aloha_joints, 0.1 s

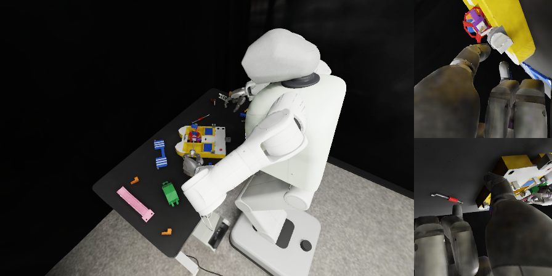R joints 116 -59 -77 91 -64 -43 15, 394 -319 99, 11 42 -90, -99 6 -9, 56, tips -53 -64 200, -51 -132 201, -24 -79 96, -4 -83 91, 16 -88 80. L joints 61 -53 -22 94 -33 -58 21, 396 156 78, 44 -75 -49, 80 58 -16, 25, tips -44 77 196, -43 110 196, -25 76 100, -5 79 94, 14 83 85. Camera -22 656 935, 36 -57 -74, -84 -54 0
[1.062, -0.932, -0.380, 1.646, -0.577, -1.015, 0.362, 0.27, -0.044, 0.077, 0.196, -0.043, 0.110, 0.196, -0.025, 0.076, 0.100, -0.005, 0.079, 0.094, 0.014, 0.083, 0.085, 2.030, -1.032, -1.350, 1.591, -1.111, -0.743, 0.265, 0.59, -0.053, -0.064, 0.200, -0.051, -0.132, 0.201, -0.024, -0.079, 0.096, -0.004, -0.083, 0.091, 0.016, -0.088, 0.080]

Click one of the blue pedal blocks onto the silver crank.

[1.062, -0.932, -0.380, 1.646, -0.577, -1.015, 0.362, 0.29, -0.044, 0.077, 0.196, -0.043, 0.109, 0.196, -0.025, 0.076, 0.100, -0.005, 0.079, 0.094, 0.014, 0.083, 0.085, 2.038, -1.030, -1.382, 1.581, -1.165, -0.760, 0.263, 0.62, -0.053, -0.065, 0.200, -0.051, -0.132, 0.201, -0.024, -0.079, 0.096, -0.004, -0.083, 0.091, 0.016, -0.088, 0.080]
